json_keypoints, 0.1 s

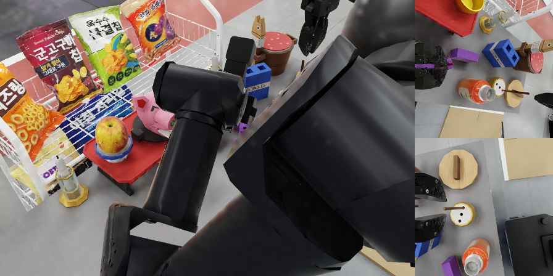R 313 -423 185, 1 0 -100, 20 98 1, 22. L 328 -150 141, 19 -68 -70, -96 -27 0, 4. Camera -13 426 726, 44 -55 -71, -78 -62 0
{"right": {"points": [312.0, -423.3, 304.6, 309.1, -443.2, 184.5, 317.3, -402.5, 184.7]}, "left": {"points": [305.0, -67.9, 225.9, 316.9, -153.0, 141.2, 339.6, -146.6, 141.3]}}

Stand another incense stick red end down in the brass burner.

{"right": {"points": [306.6, -415.7, 316.0, 307.4, -424.1, 194.4, 316.6, -383.1, 199.0]}, "left": {"points": [304.9, -67.9, 225.8, 318.4, -152.6, 141.2, 337.7, -147.2, 141.3]}}
